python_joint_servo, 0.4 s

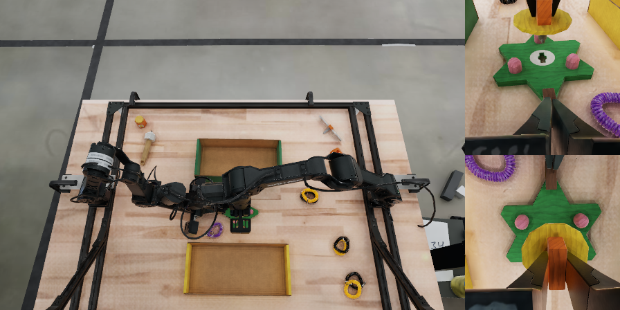R joints 6 137 120 -74 0 6, -45 -7 69, 0 0 -100, 100 -1 0, 12. L joints -5 118 21 69 1 -1, -42 76 19, -10 -89 -44, -99 11 1, 0. Camera -301 6 1047, 41 1 -91, 0 -100 -1
right.servo_j([0.103, 2.395, 2.091, -1.288, 0.000, 0.102])
right.gripper.move(0.012)
left.servo_j([-0.091, 2.052, 0.373, 1.210, 0.010, -0.011])
left.gripper.move(0.000)

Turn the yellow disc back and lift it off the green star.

right.gripper.move(0.000)
left.servo_j([-0.091, 1.941, 0.315, 1.131, 0.008, -0.011])
left.gripper.move(0.032)
